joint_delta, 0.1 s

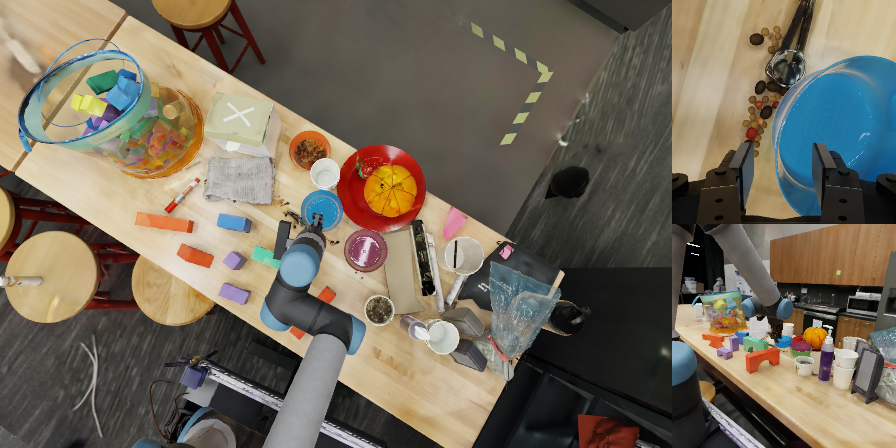R joints -184 -74 122 -157 -85 -103, 566 115 67, 34 6 -94, 93 16 34, 34. Camera 497 30 1078, 11 4 -99, 38 -92 0

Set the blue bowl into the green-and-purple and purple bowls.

R501513504486500501501
